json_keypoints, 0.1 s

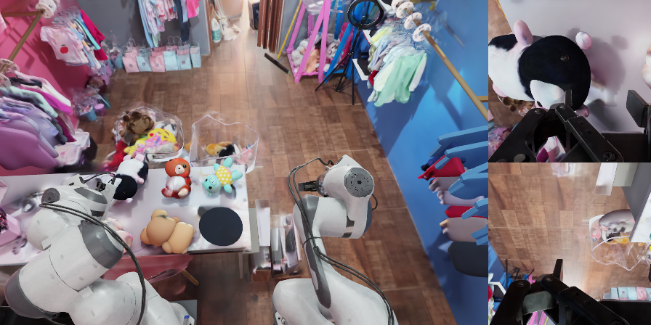R 345 -311 412, 48 0 -88, -1 100 0, 88. L 465 521 186, 45 -6 -89, -83 35 -44, 61. Camera -136 -31 1270, 57 -3 -82, -6 -100 0
{"right": {"points": [287.4, -311.2, 516.7, 345.7, -364.8, 411.8, 344.7, -257.2, 411.4]}, "left": {"points": [411.0, 527.7, 292.6, 431.8, 534.9, 167.9, 498.6, 506.7, 203.6]}}

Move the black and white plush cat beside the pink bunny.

{"left": {"points": [442.7, 499.7, 295.6, 459.4, 497.6, 170.2, 528.5, 476.8, 205.4]}}
